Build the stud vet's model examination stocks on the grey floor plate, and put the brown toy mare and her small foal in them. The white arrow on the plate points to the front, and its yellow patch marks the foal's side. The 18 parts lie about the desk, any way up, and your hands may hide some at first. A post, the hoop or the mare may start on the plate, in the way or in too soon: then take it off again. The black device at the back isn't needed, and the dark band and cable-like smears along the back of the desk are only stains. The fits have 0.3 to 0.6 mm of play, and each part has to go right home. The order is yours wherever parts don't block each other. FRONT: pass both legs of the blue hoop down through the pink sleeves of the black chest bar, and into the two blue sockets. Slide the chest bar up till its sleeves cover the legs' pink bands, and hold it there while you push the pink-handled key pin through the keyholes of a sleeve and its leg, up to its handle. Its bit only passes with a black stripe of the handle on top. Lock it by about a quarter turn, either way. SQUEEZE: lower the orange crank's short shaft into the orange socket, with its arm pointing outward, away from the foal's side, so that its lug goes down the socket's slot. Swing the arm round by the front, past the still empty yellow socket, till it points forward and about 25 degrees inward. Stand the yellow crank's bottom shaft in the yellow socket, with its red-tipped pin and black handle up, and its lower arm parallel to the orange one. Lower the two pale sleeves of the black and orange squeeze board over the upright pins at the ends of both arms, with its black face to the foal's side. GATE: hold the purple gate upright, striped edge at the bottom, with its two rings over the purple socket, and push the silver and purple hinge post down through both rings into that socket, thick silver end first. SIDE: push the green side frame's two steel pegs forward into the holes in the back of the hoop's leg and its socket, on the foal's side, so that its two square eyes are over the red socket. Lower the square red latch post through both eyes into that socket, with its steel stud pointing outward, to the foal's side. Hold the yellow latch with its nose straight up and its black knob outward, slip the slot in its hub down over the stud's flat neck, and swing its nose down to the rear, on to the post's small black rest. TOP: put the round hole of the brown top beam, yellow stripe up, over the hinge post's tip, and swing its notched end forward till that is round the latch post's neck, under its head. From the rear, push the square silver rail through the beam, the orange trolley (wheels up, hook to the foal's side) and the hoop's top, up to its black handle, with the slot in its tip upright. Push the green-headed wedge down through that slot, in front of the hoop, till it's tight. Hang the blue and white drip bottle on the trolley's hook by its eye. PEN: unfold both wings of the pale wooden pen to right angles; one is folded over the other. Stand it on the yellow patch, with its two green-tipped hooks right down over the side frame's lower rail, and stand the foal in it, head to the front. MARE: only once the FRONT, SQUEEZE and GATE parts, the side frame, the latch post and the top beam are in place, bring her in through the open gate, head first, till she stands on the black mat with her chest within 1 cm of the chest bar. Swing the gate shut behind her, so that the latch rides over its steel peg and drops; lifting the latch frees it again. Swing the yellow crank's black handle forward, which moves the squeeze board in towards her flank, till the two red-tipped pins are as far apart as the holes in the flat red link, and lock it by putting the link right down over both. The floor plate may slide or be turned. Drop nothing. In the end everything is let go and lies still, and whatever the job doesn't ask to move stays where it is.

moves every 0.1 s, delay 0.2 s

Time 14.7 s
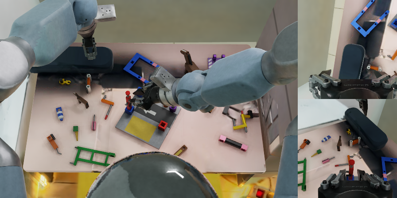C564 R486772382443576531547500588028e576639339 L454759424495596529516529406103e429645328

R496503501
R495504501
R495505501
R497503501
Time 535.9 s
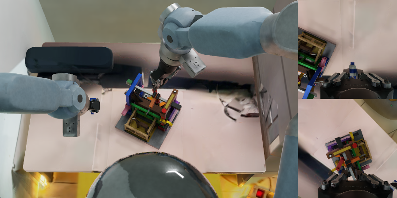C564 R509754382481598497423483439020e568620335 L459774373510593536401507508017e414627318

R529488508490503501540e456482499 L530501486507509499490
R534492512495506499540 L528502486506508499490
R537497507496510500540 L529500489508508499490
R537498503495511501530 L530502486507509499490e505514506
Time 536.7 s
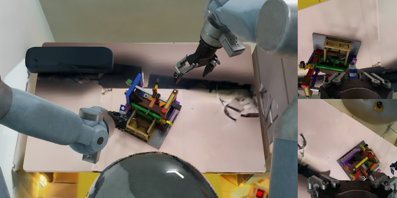C564 R533752385474596487412471463103e562615333 L484773368524580555406504535017e419635323

R516507500505510500500 L524503490507508499490e498524504
R518507498503510499500 L525503488505506498490
R512505498502507499500 L519502491504505499490
R510504500503506500500e516498495 L511501495502503500490e489516499
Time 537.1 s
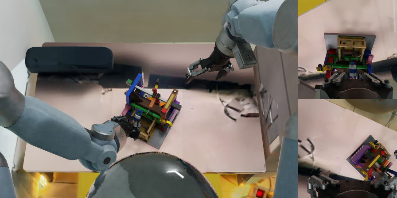C564 R541756385474596495407473475103e568613331 L494774365530574560410501544017e420642325

R510504500503506500500e519499495 L502501497e478517495
R507503499502506500500
R503501500502504500500 L503499499
R504501500501503500500 Le489508497
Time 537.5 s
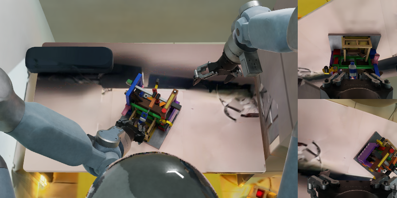C564 R546758385475597501405475482103e572612330 L496774364532573560412500547017e418647324

R505501500501504500500 Le487510496
R506501501502504500500e512501496
R506502500501503500500e513501496 L502499500
R502501500501503501500
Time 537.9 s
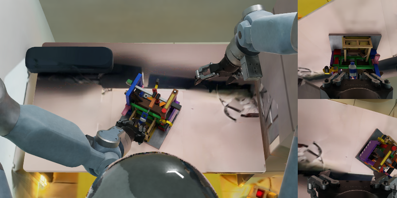C564 R549759385476597505404476486103e574612330 L496775363532573560412500547017e415649323

R498500501
R498499500 Le495504498
R498498501 Le495504498
R498498501
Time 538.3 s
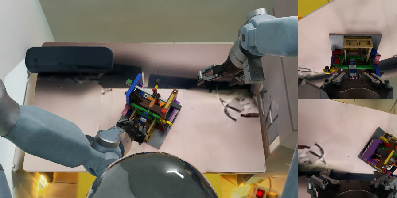C564 R549759385475597506404476488103e577612329 L496774363532573560412500547017e415650323

R498498501
R499498502
R499498502
R499499501
R499499501
R499499501
R499499501
R499499501
R498499501
R499499501
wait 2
L502501502
L503503504
L503504505
L503504505
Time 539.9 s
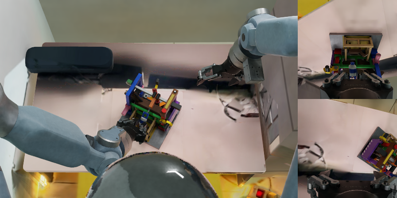C564 R549759385475597506404476488103e577612329 L497775364532573560412500547017e414651323

L503504505
L503504505e497508499
L503503505e496508499
L502502506
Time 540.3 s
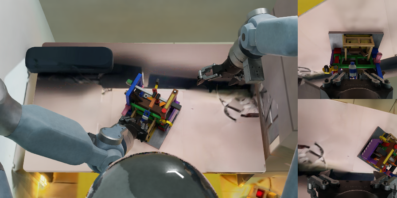C564 R549759385475597506404476488103e577612329 L498776366532573560412500547017e415652323

L501501504
hold
hold
hold
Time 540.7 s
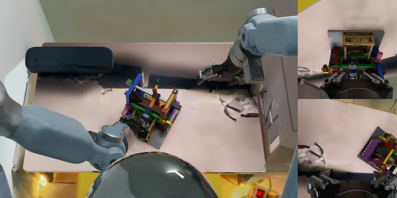C564 R549759385475597506404476488103e577612329 L498777367532573560412500547017e414654323

hold
hold
L500500500500500500514
L500500500500500500514
L500500500500500500512
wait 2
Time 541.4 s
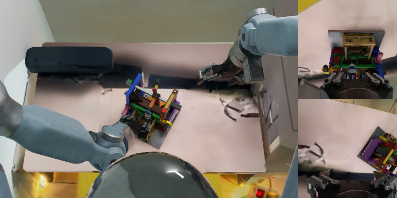C564 R549759385475597506404476488103e577612329 L499777367532573560412500547029e414654323

hold
hold
L496491493
L491482486
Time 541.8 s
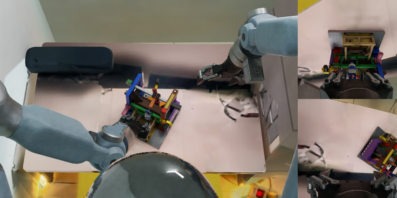C564 R549759385475597506404476488103e577612329 L499777367532573560412500547029e413653323

L482479486501498504540
L476482489502497508540
L472484493503496512540
L467486497504495514540
